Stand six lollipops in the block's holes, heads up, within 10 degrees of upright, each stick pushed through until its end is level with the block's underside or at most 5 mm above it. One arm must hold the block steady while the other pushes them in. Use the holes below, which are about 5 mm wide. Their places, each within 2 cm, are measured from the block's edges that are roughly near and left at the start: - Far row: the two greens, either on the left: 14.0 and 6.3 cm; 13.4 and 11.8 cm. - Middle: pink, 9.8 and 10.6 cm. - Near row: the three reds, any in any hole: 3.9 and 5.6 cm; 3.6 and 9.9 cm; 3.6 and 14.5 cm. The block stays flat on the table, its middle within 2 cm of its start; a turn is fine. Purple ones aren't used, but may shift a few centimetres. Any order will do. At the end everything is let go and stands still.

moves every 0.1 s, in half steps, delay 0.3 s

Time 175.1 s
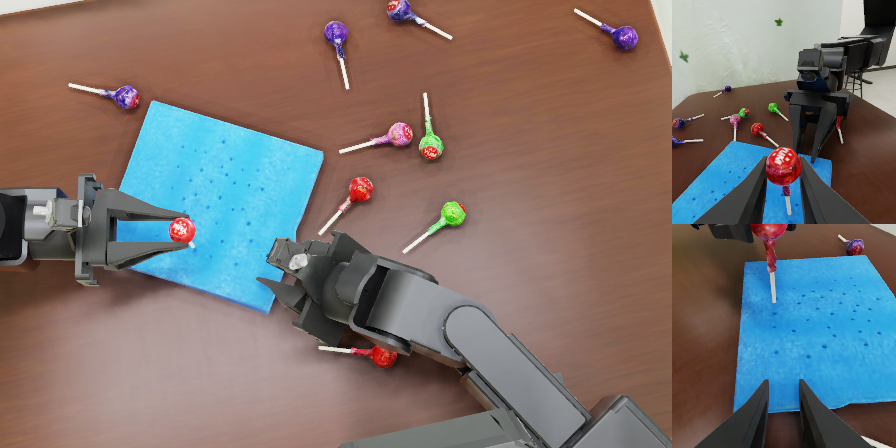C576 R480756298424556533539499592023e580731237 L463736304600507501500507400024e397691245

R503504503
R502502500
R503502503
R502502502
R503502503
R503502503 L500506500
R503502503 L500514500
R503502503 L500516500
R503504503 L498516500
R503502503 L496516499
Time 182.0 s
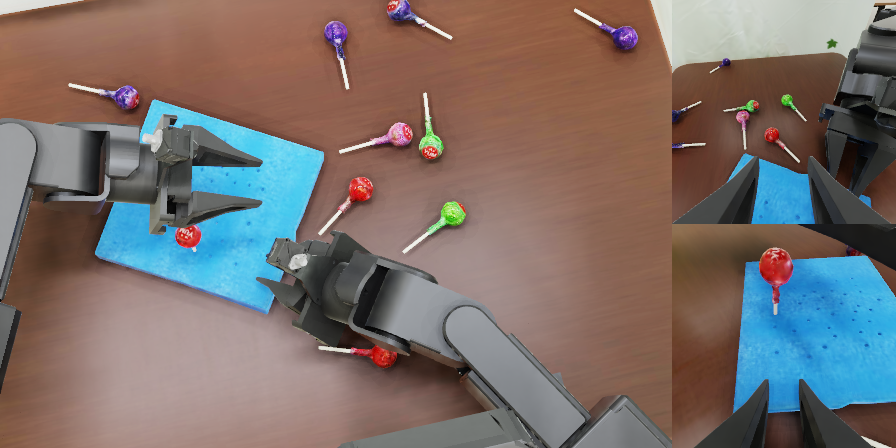C576 R480756298424556533539499592023e580731237 L487732319594535503504498400037e409697256

R504504501 L595526533491500553500
R503502503 L585518531494498554500
R503502503 L575516531496496556500
R504502501 L564520524496496556500
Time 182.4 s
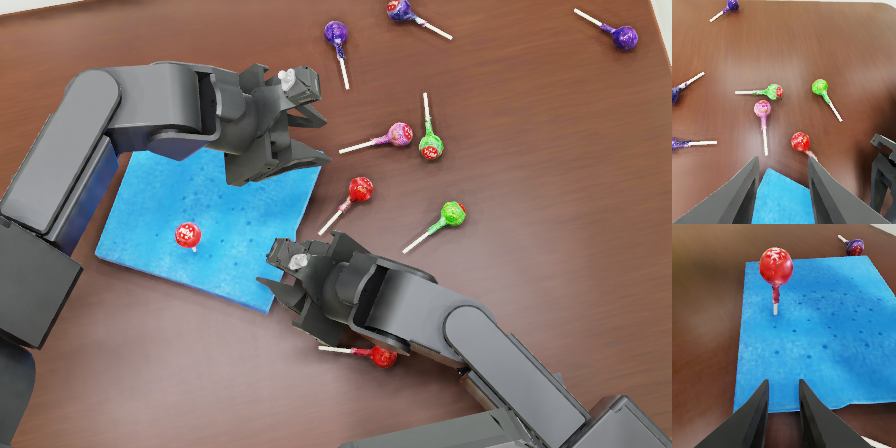C576 R480756298424556533539499592023e580731237 L501740328569572502512492401037e420693271

R504504501 L560524523496494556500
R504504501 L541526519497494553500
R503502503 L523526515500496547500
R503504503 L507518514501496531500
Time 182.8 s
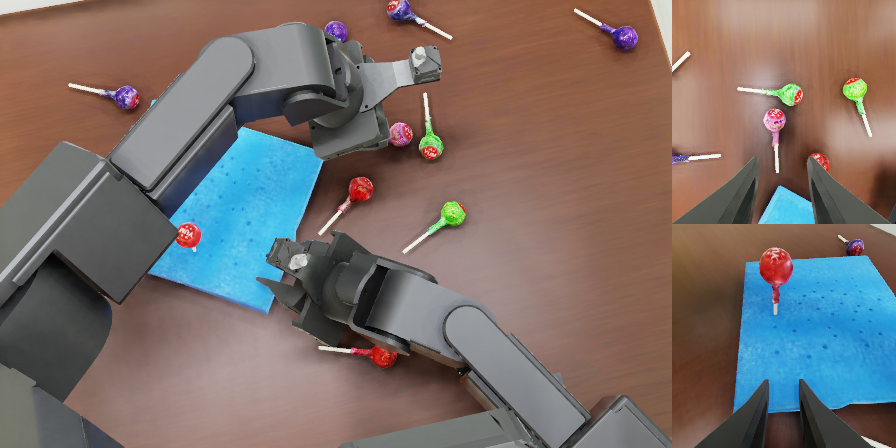C576 R480756298424556533539499592023e580731237 L512745333533594502521494402037e436690283

R503502503 L502508511501498516500
R503502503 L496500509502500511500e511476517
R503502503 L498496510503500505500e505476515
R504502501 L500492510
